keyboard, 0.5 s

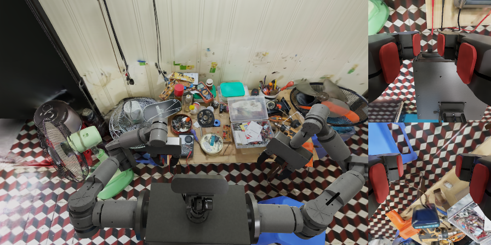R 467 1176 425, -2 100 0, -74 -2 68, 106. L -109 1250 485, 0 100 -1, 100 0 -8, 43. Camera 1333, -1 85 52, 100 1 0

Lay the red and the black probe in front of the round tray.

L> d13 f7 s1 z12
